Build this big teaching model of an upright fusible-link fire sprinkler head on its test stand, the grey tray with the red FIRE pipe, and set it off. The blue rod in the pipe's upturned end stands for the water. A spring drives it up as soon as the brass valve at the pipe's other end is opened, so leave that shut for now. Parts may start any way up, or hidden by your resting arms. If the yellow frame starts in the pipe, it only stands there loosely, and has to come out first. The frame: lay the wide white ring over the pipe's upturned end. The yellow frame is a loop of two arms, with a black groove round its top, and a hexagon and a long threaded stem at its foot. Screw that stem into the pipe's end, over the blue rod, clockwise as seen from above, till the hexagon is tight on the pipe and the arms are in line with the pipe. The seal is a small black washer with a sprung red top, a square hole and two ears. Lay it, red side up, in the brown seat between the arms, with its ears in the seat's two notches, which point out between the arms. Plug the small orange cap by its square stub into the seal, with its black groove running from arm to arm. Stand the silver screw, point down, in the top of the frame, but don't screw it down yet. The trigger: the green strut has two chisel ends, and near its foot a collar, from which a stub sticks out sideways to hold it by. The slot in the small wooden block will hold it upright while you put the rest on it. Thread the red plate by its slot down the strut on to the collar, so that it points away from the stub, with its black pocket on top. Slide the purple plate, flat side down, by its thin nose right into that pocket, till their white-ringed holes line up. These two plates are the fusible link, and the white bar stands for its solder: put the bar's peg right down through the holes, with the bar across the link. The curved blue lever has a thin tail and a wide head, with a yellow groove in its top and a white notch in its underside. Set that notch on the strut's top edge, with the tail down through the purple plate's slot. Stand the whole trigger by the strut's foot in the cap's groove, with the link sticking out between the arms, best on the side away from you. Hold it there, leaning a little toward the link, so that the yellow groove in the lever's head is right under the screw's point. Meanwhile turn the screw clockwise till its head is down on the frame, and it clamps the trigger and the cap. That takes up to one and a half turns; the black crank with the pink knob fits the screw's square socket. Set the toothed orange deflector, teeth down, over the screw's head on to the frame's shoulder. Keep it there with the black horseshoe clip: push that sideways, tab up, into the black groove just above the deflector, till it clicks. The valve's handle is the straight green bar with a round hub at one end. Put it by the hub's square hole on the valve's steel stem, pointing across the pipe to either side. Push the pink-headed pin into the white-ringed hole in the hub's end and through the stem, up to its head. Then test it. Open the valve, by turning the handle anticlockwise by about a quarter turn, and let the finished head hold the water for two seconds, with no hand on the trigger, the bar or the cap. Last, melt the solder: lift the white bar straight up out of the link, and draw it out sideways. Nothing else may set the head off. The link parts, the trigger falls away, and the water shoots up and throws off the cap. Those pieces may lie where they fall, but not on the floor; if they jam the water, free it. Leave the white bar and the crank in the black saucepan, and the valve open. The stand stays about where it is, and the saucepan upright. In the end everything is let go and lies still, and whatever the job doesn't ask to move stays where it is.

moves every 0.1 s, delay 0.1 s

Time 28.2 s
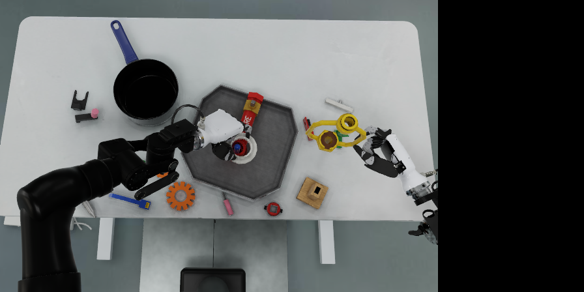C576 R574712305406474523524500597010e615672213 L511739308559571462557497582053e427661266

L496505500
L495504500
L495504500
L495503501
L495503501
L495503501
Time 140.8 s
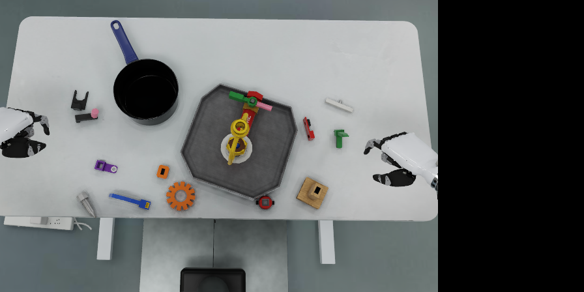C576 R587715297435575486472493596049e614642214 L400710305563577488518500598020e378639219

R520487529495508504500
R515490522496506504500
R513492518497505503500
R506496510498502501500
R501500504
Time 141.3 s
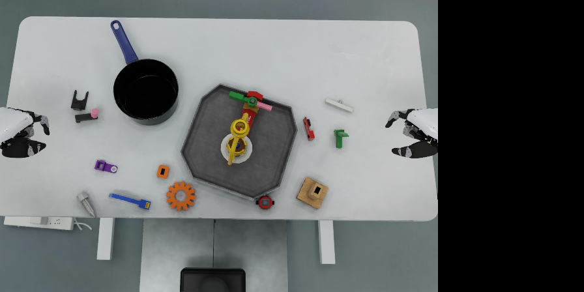C576 R595710308430570489483499599049e612642223 L400710305563577488518500598020e378639219

hold
hold
hold
R505489491 L494488491
R510477481 L488476482
R515464475 L482462477
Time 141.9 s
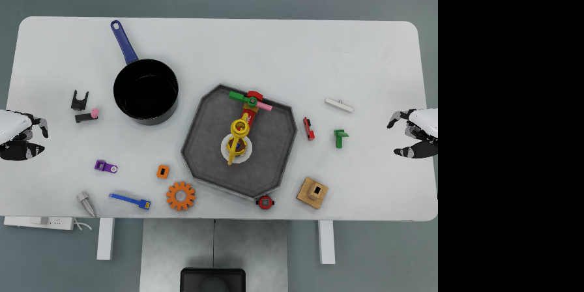C576 R596707304430570487482500598049e613642220 L398707300562577486519502598020e378639215

R517459471 L480457474
R516463475 L482461477
R513469479 L485467481
R509476484 L489475485
R508480487 L490479488
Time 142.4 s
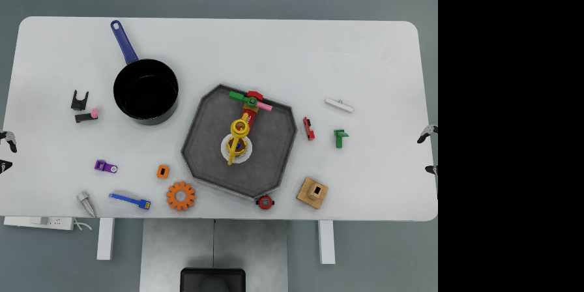C576 R603692293430570487482500598049e615641207 L391692289562577487519501598020e376638202

R504489493 L494488494
R502496498 L498494499
L500498500
hold
hold
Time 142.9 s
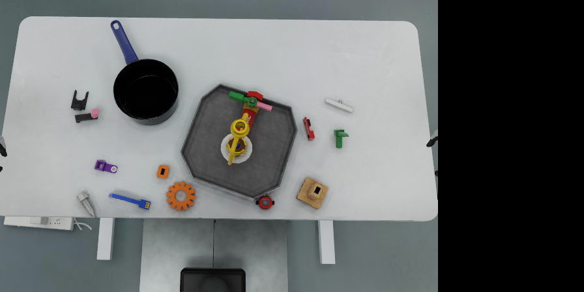C576 R604688290430570488483499599049e615642204 L390688287563577488518501598020e376639200

hold
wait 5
R490509509500503499496 L505512509
R479518517499506499500 L511524518
R467529523498508499495 L518537523
R462534528498510498500 L521541526
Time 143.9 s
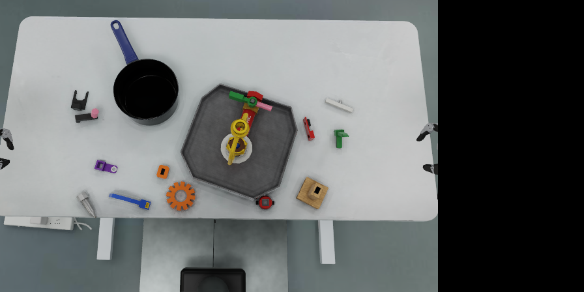C576 R597694297430571496493499600048e615641207 L393694294563577490517498599020e377638205

R458537528497509497495 L519538522
R456538529497509497500 L515533518498501500500
R456538529497509498495 L511526514
R455539528497509498500 L509523511
R455539528497509498500 L505515505
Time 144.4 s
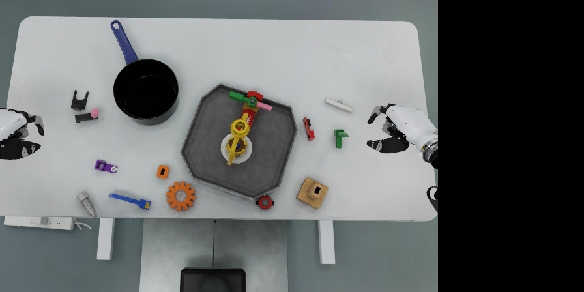C576 R577711313434574509514501599038e610641225 L399708305563577490518499598020e378638217

R454540529497509498500 L502508500
R454539530497509497500 L500504499
R454539529497509497500 L499503499
R455538528498509498500 L499503499
R457537527498509499500 L500503499
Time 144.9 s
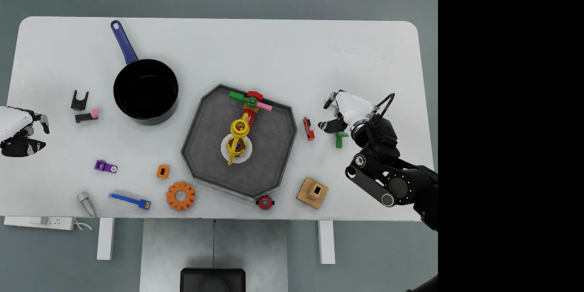C576 R559727327439577518532502595038e596646248 L400709305563577489518499598020e378639219

R463531521498507499500e453515536 L500503498
R468525517498505499500e455510528 L500503498
R476516516500503498500 L500503498
R480513514500503499500 L499503499
R489510505 L499503499
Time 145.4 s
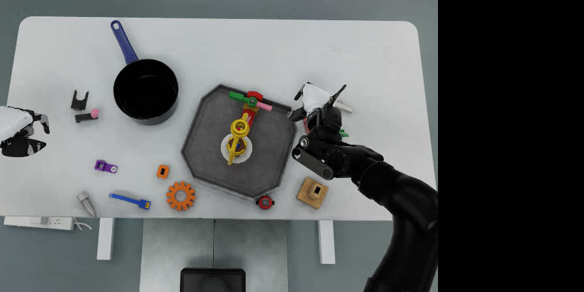C576 R544740337444579524544503590038e577653262 L400709305563577489518499598020e378639219

R494505500e490499504 L499503498
R499502499e494497502 L500503498
R499499502 L500503498
R498499502 L500503498
L500503498
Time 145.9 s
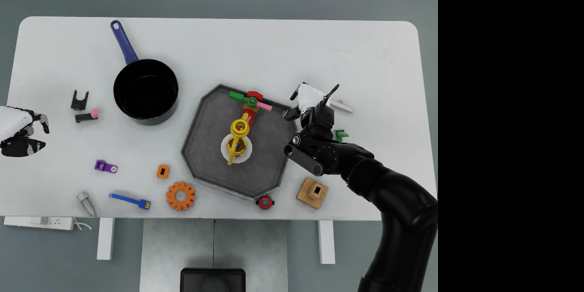C576 R543741337444579524544504590038e573654263 L400709305563577489518499598020e378639219

hold
hold
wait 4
R501500501499503501500
R502500503498506502500
R501501502498504501500
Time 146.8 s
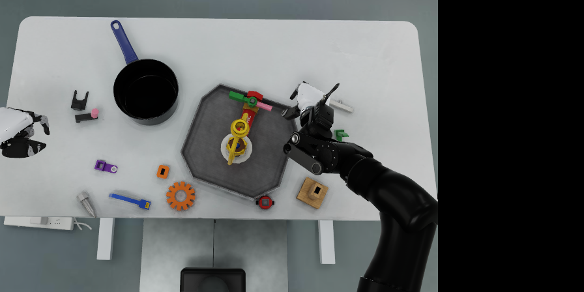C576 R543740338444579525546505588038e572654264 L400710305563577488518500598020e378639219

Re495497502
R500502499e496497501
hold
hold
hold
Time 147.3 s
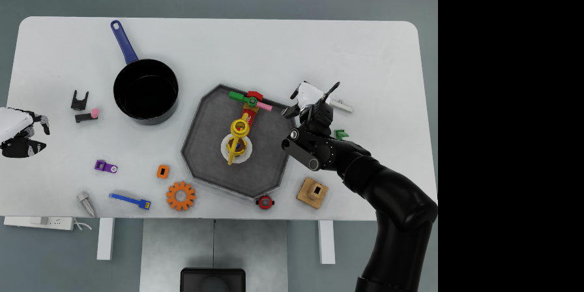C576 R543741338444579525548507587038e570655264 L400710305563577488518500598020e378639219

hold
R500508500501503500500
R500516501501506500500
R499521498499506500500
R499519499499505500500e484508504
R499515499e486503503
R498509500
